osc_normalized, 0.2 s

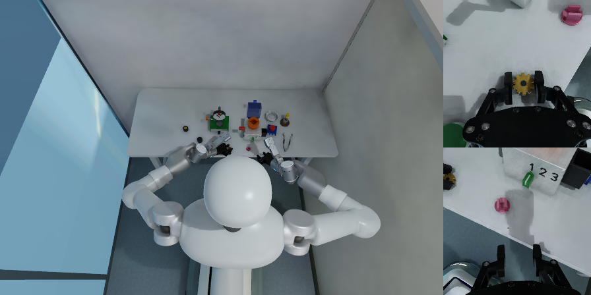R 452 -155 60, 63 38 -68, 52 -86 0, 32. L 510 29 16, 50 -60 -62, -77 -64 0, 24. Camera -165 26 1303, 46 3 -89, 7 -100 0

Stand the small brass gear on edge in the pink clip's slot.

[-0.019, 0.026, 0.004, 0.001, -0.011, 0.030, 0.10, 0.000, 0.000, 0.000, 0.000, 0.000, 0.000, 0.63]
